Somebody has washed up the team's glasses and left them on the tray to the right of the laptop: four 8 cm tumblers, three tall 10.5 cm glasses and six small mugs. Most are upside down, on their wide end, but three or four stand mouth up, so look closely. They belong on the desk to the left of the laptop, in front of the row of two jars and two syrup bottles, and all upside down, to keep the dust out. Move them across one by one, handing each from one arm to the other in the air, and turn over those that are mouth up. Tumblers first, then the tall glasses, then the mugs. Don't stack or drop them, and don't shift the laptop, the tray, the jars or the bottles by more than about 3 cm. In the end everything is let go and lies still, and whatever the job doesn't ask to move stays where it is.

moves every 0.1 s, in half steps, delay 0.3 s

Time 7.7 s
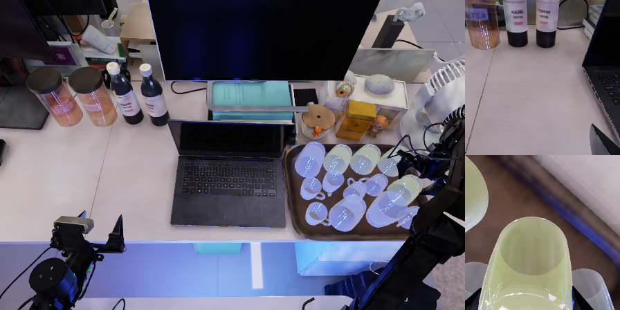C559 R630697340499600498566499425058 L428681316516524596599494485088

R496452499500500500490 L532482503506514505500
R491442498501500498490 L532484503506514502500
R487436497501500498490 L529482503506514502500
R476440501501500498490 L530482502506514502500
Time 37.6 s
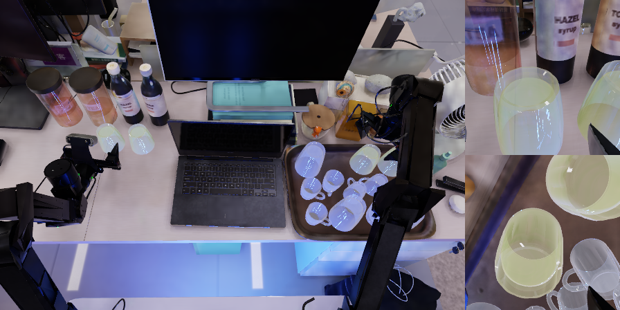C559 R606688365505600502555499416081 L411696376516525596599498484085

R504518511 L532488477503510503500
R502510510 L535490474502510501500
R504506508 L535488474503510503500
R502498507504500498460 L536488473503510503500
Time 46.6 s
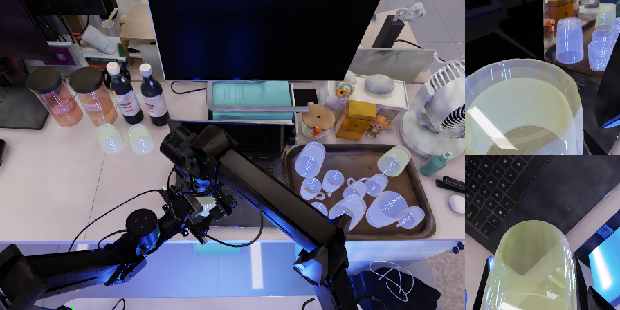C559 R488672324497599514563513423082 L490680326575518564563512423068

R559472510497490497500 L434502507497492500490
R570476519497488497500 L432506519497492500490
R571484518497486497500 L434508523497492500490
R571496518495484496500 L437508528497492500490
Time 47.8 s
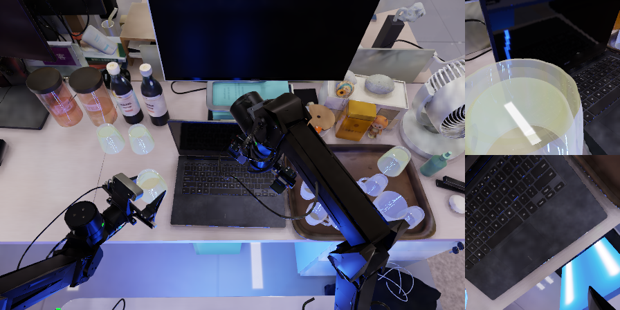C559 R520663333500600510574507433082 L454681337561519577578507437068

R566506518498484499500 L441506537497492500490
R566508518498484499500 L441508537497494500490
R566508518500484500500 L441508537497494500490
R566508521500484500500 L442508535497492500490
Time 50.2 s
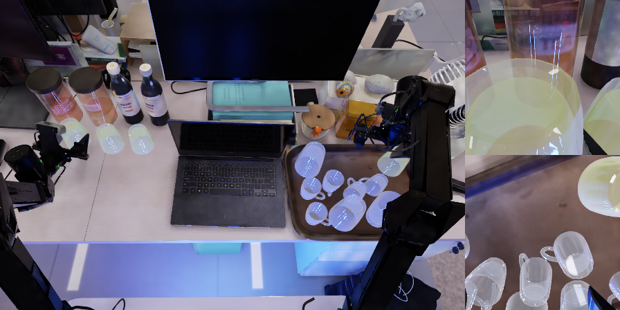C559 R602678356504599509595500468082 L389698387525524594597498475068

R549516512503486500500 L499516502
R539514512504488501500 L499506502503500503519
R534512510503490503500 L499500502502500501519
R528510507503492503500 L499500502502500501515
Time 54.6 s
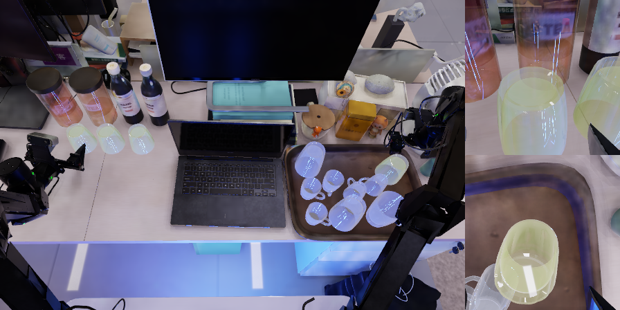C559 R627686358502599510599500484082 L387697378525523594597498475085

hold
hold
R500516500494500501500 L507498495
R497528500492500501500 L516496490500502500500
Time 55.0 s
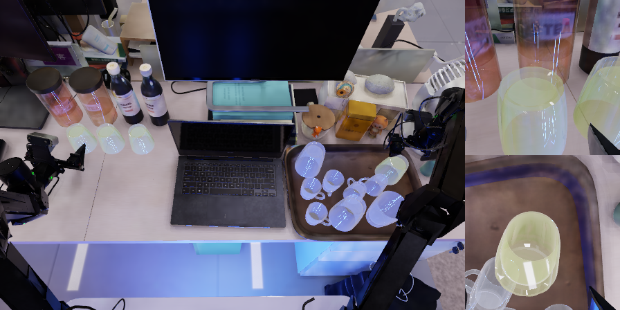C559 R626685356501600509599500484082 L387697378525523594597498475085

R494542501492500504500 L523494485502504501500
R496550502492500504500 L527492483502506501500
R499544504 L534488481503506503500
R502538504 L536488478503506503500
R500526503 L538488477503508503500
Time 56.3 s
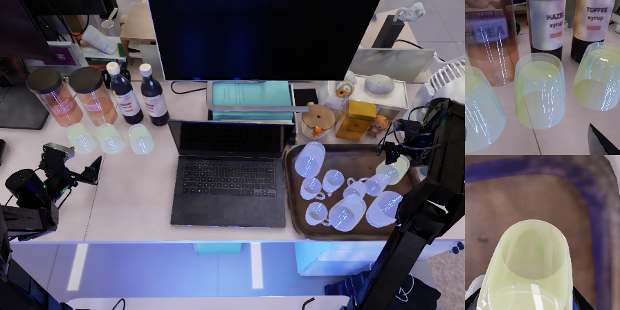C559 R626697357500600505599501485059 L404693365534524591594499465085

R494454501501502498490 L536490478503506503500
R486448501504504498490 L535490480502506504500
R480444502505506497490 L535492480502506504500
R466444503505508497490 L536496478500504503500
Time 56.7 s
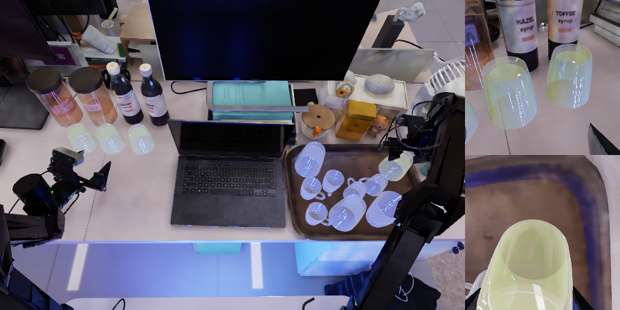C559 R626691358501600506599500484059 L412691361539523589591500460085

R457444501505510497490 L538498477500504500500
R446450496504512498490 L536496478500506500500
R441450495504512498490 L536494478502506501500
R438458493503514500490 L536494478502506501500
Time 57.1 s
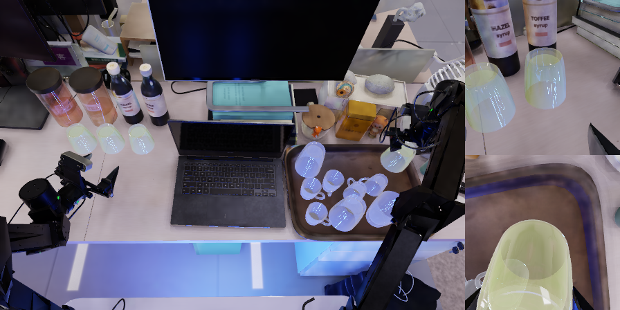C559 R622681359504599510598498481059 L419689356543523587590503455085

R435470490502514501490 L536496478500504503500
R433474486499514502490 L536494478502504501500
R435474490502514501490 L536496478500504500500
R433480486500514500490 L536496478500506500500
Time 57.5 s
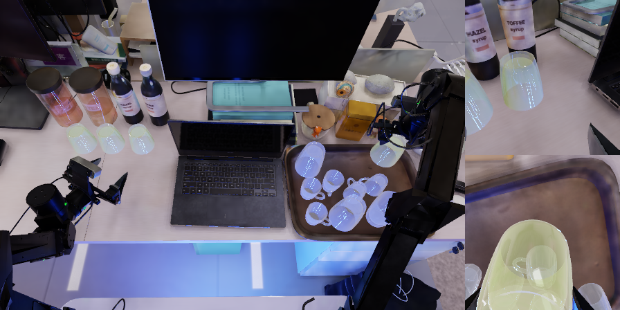C559 R610673358505599511597498475059 L426687351547522585587504451085

R433482483500516500490 L535496480502506501500
R435482485502516501490 L536498478499506502500
R435484485502514501490 L536498478499504502500
R435488485502514501490 L536498478500504500500
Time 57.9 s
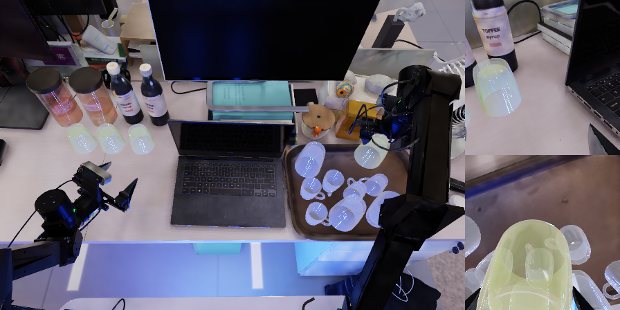C559 R596669355504599509595499469059 L434685346551521583584505446085

R433490483502514501490 L535500477500504500500
R435490485502514501490 L535498477500506500500
R435492485502516501490 L535494480500506500500
R433496483500516500490 L536498478499504502500
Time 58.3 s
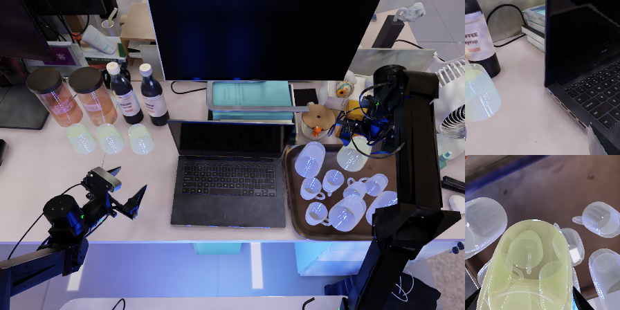C559 R583666351504600508593500462059 L441684341555521581582507443085

R433498483500514500490 L535500477499504502500
R433498483502514501490 L535500477500504500500
R433500483502514501490 L535498477500506500500
R433500483503516500490 L535496477500506500500
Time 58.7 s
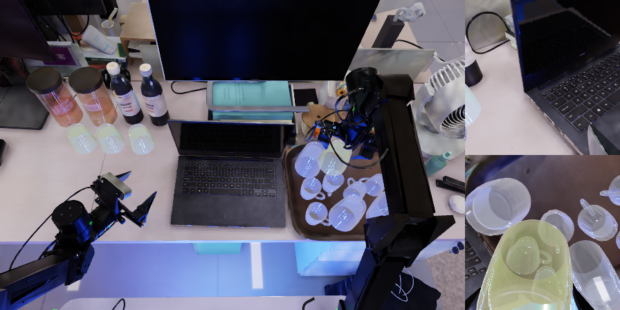C559 R569666348503600508590501456059 L449683337559520578578508438085

R433502483502514501490 L535496477500504500500
R434504482502514501490 L535500477499504502500
R436504483502516501490 L534500478499504502500
R433504483503516500490 L534500478498504499500
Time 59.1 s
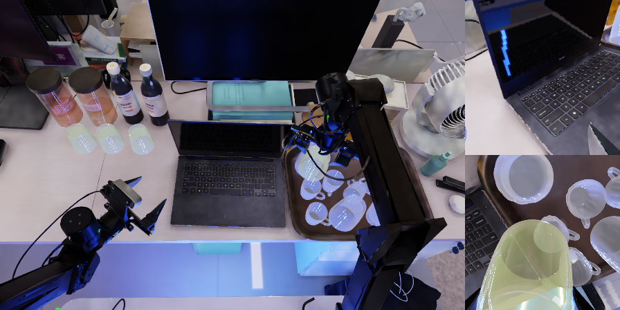C559 R555666344503600507586502450059 L456681332564519575575510434085

R435504485503514500490 L534500478498504499500
R434506482503514500490 L531496482500504500500
R436506483502514501490 L527496483500504500500
R434506482502516501490 L524500484
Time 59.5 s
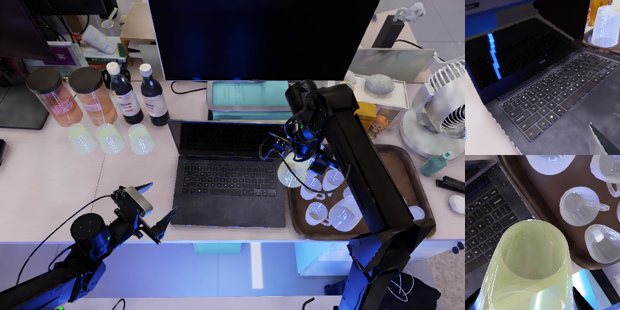C559 R541667340502600507583503444059 L463681326567519572571511430085

R434508482503516503490 L521500487499502502500
R433512483504514501490 L519500490499502502500
R435512485503514500490 L518500491
R435512485503514500490 L516496493500502500500
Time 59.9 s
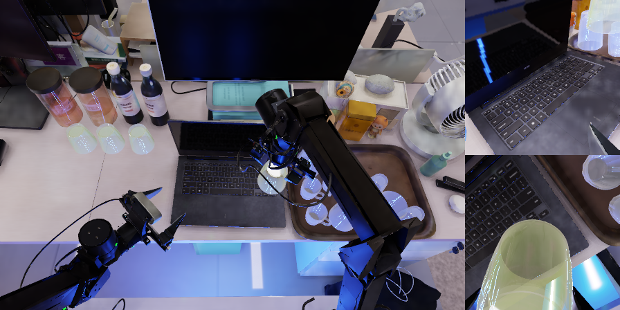C559 R528668336501600508579504438059 L469680322570519569568512428085

R435512485502516501490 L514496493
R435510485503514503490 L512496495
R433512483504514501490 L512496495500500500500
R440512484504514501490 L510498498
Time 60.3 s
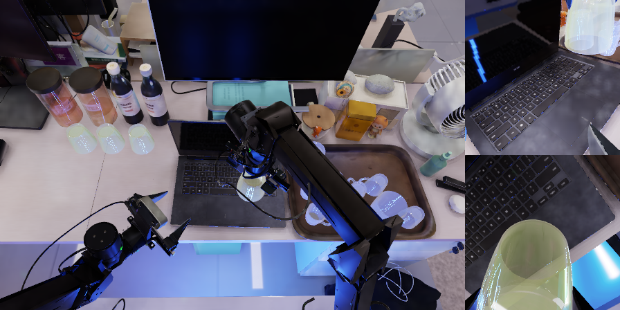C559 R515670332500600509574506433059 L472680320572519567566512426085

R446510486504514501490 L510498498500500500500
R457508493504512501490 L508498499
R463506495503510500490 L508498499
R471506497503508500490 L508498499500500500500
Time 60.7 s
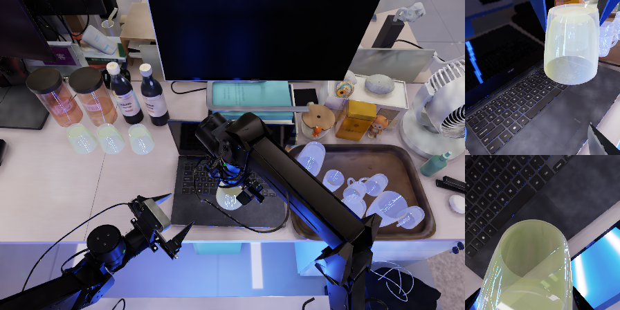C559 R502672327499600510570508429059 L474679318573519566565513425085

R477506496504506498490 L508498499
R481504497504506498490 L508498499
R480504499504506498490 L508498499500500500500
R484504500 L506498499
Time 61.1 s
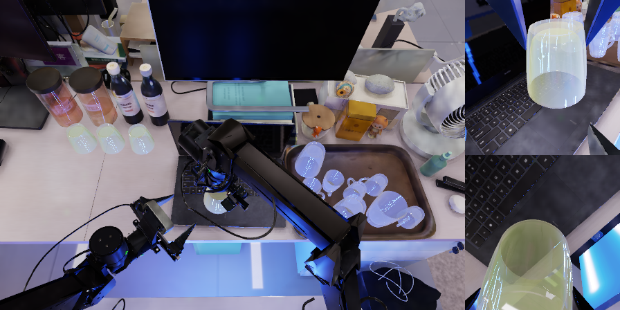C559 R495673325498599511566509426059 L476679317573519565564513424085

R487504500 L507498498
R489504501503504500490 L508498499
R489504501 L508498499500500500500
R487504500 L504498501
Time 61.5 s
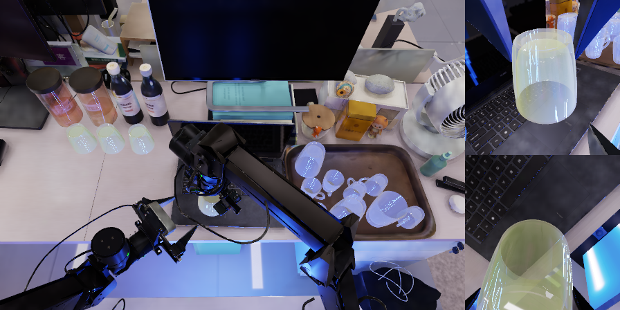C559 R492674324498599512565510424059 L477679316574519564563513423085

R486506498
R492504501 L502500504
R496502505 L502500504
R499500507 L502500504
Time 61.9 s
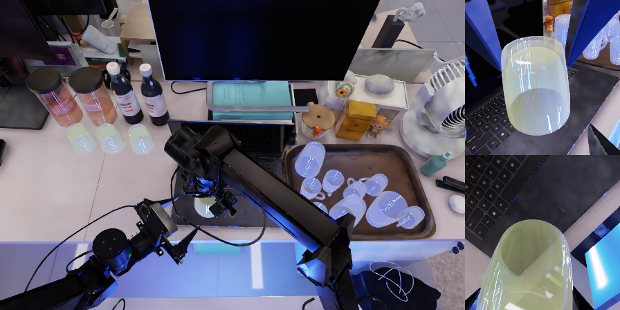C559 R489674323498599512564511424059 L478678315574519564563514423085

R501500506
R502502504
R502502504
R502502504
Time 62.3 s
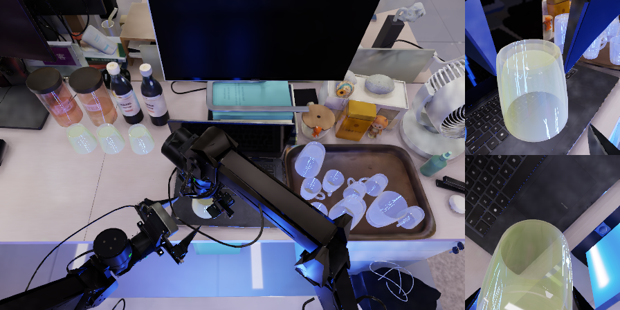C559 R488674323497599512564511424059 L478678315575519564562514423085

hold
hold
hold
L514502512498500496500
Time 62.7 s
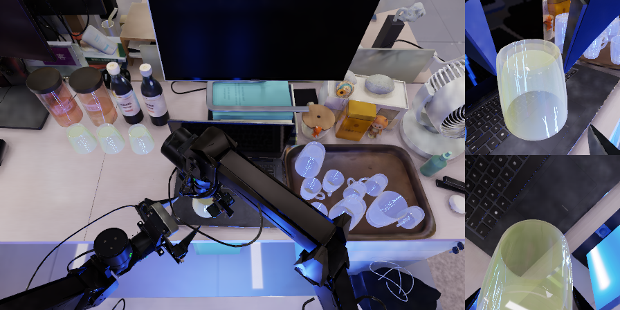C559 R489675323498599513563511423059 L478678316574519564563514423085

L528508526495500493500
L539508535495500493500
L545506537495500493500
L542504535
L534504531
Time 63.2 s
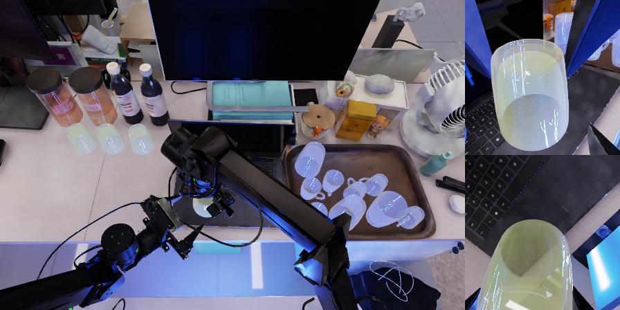C559 R489674323498599513563511423059 L482680319575520564563511423085

L523502522
L517504514
L508502506500500500460
L502500501500500500460
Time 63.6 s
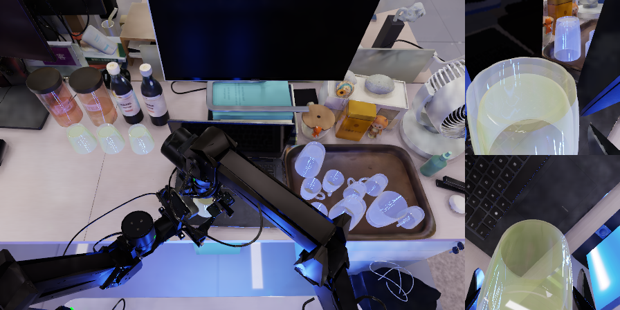C559 R489674323498599513563511423059 L490681325575519563563508423085

L500500500500500500460
L500500500500498500460
L498500499500498500460
L497500500500498500460
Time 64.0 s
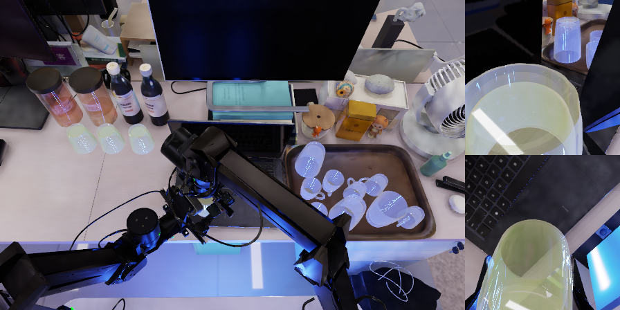C559 R489674323498599513563511423059 L491682326575519563563508423067

R497500500500502500530
R498498499500502500530
R500498500500502500524
R501500498500500500506 L503494500
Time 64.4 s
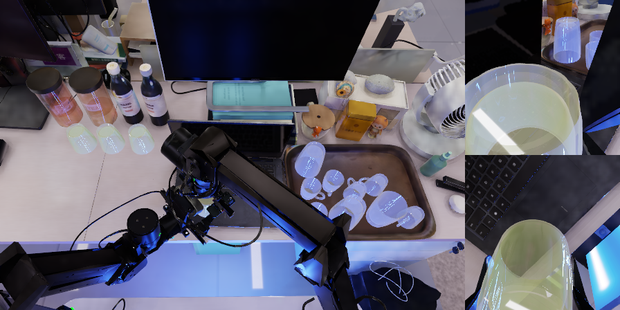C559 R489674323499599513563511423061 L491682326575519563563507423067

R501490496 L492490491
R501478496 L483488480
R505466494 L466490475
R512466492 L455494479
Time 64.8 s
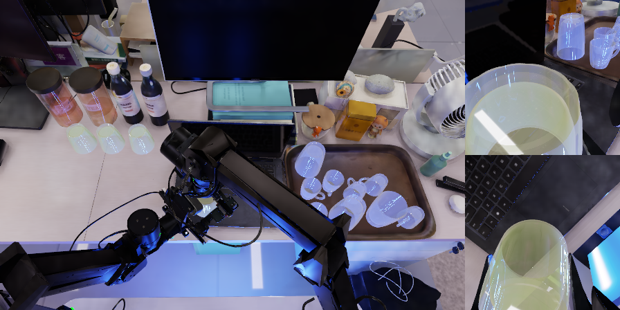C559 R488674324498599513563512423087 L490682326574520564564507424067

R526470493495500496500 L441496490500496500490
R538474495495500496500 L436498499500494500490
R549484497494498498500 L431500511500494500490
R558484499494498498500 L433502517499494502490
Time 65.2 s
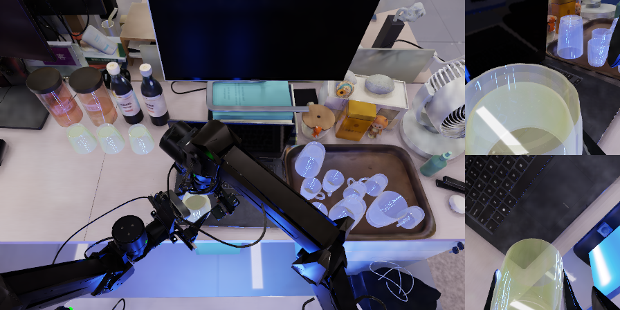C559 R489667323497599514563513423087 L483681323574519565565507424067

R558488499494496501500 L435502522499492502490
R558494499493496499500 L437504523497492500490
R557498500494496501500 L437506526497492500490
R557498500 L437504526498494499490
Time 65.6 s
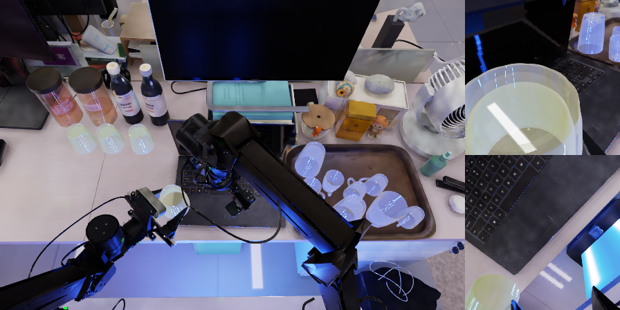C559 R499664323500599512562509422087 L469680326569519570570507429067

R554500501496496502500 L439504527500494500490
R553500502496496502500 L440502528499494502490
R554504501496496502500 L440498531500492500490
R554504501496496502500 L440498531500492500490
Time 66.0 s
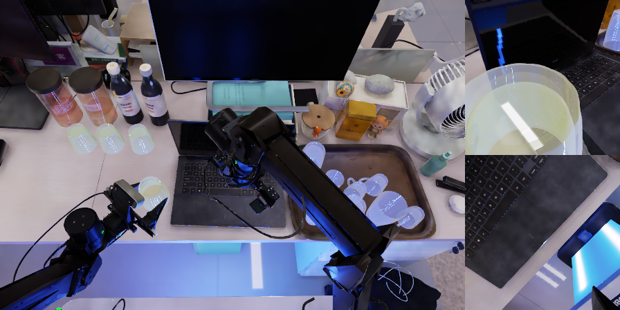C559 R511664323501600508562506422087 L456681331563520575576505435067

R554504501 L439502530498492499490
R554506501496496502500 L439500533500494500490
R554506501496496502500 L439500533499494502490
R554506501 L440500531500494500490
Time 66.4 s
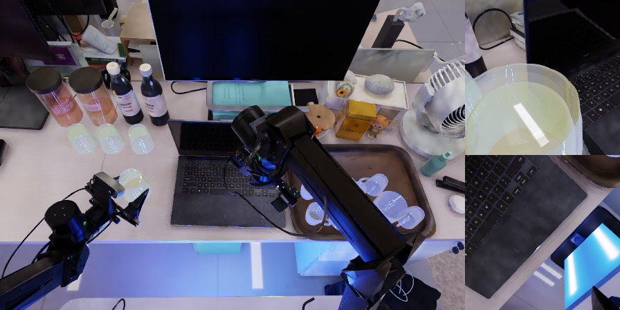C559 R522664323501600506563504422087 L443682338557521580581504441067

R552506499 L439502530498494499490
R552506499497496503500 L439502530498494499490
R554508501497496503500 L439500530500494500490
R554510501497496503500 L439502530497494500490
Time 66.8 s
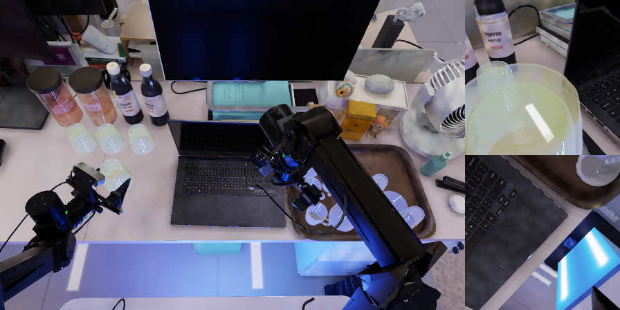C559 R533666324501600504563502422087 L430682344551522583585503447067

R552508499497494503500 L439504530497494500490
R551508501497494503500 L439504530498494499490
R552508499 L439506530498494499490
R552508499 L439504530498494499490
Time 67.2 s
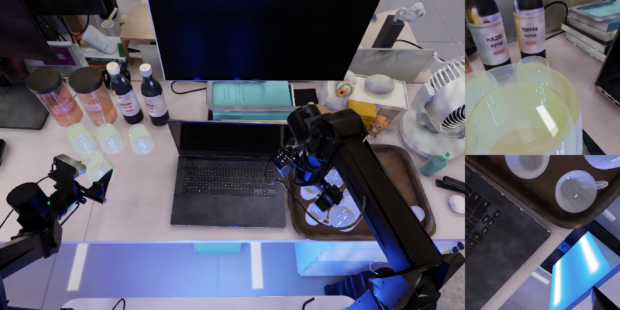C559 R544667324501600502563501422087 L417682351545522587589502454067

R552508499499496502500 L439504530498492499490
R552510499 L439506530498492499490
R552510499 L439506530498494499490
R554510501497496503500 L439506530497494497490
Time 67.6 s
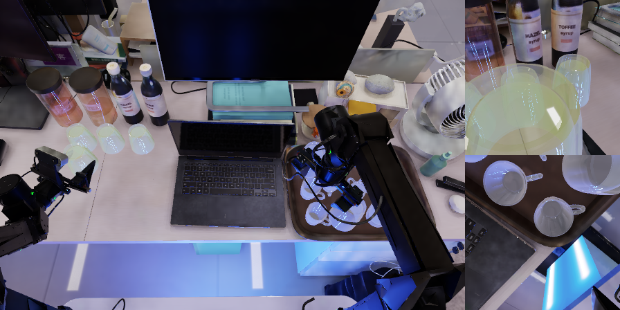C559 R556669324501600501563500423087 L404683357539523589592502460067

R554510501497496503500 L440506531497494497490
R552512499 L439508533498494499490
R552514499497494503500 L441510534498494499490
R552512499499494502500 L441510537497494497490
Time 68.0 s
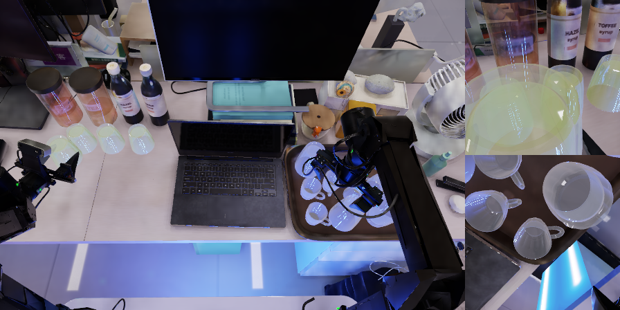C559 R567670324501600500563500422087 L391684364532524592594501467067

R552512499 L446512541497492497490
R552514499 L446516543498492496490
R554514501 L450522547498490496490
R554514501 L455526551498490496490
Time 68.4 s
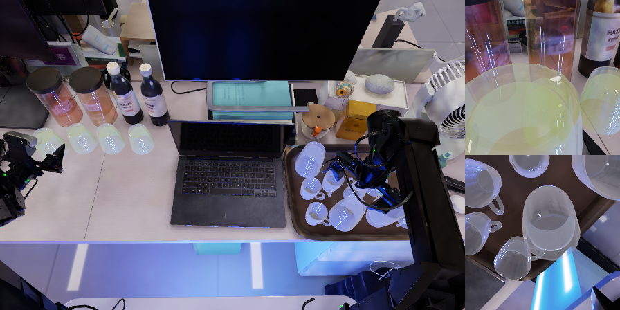C559 R578672323501600499564499423087 L379686371527524593596501472067

R551512501497496503500 L465532554500490497490
R547512503 L472536555500492497490
R540510502 L484542544500494497490
R536508501 L492544535
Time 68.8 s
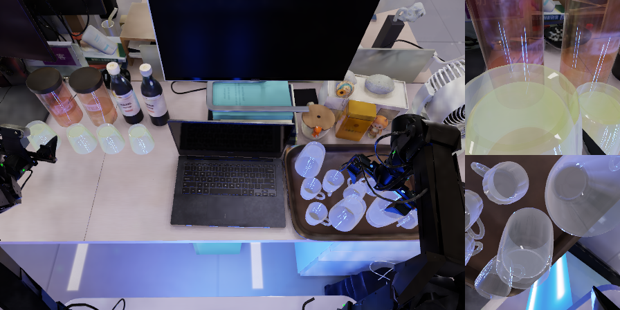C559 R589674323501600498564498423087 L370691381521525595598499479067

R530506502 L497540519
R526506503 L498534509
R520506504 L499520504
R519504503 L499512504
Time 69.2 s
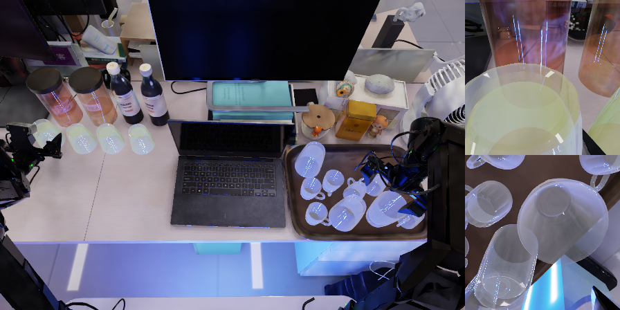C559 R597676322500600497564497423087 L367701388518526595598497482067

R516504503 L500506503503500500520
R515504504 L502504501501500498520
R512504505 L503504500500500497516
R510502503 L501508498
